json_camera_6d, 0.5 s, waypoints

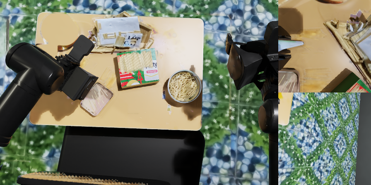R 308 -178 811, -9 -75 66, 99 -11 1, 105. L -209 -52 982, 9 -1 100, 81 58 -6, 28. Camera 1012, 0 -10 -100
{"right": {"position": [0.308, -0.178, 0.811], "rotation": [-0.064, -0.654, -0.754, 0.994, -0.109, 0.010], "gripper": 0.105}, "left": {"position": [-0.209, -0.052, 0.982], "rotation": [0.573, -0.817, -0.057, 0.815, 0.576, -0.064], "gripper": 0.028}}

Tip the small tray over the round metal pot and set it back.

{"right": {"position": [0.308, -0.178, 0.811], "rotation": [-0.064, -0.654, -0.754, 0.994, -0.109, 0.010], "gripper": 0.105}, "left": {"position": [-0.182, 0.038, 0.954], "rotation": [0.424, -0.669, -0.610, 0.816, 0.574, -0.062], "gripper": 0.095}}
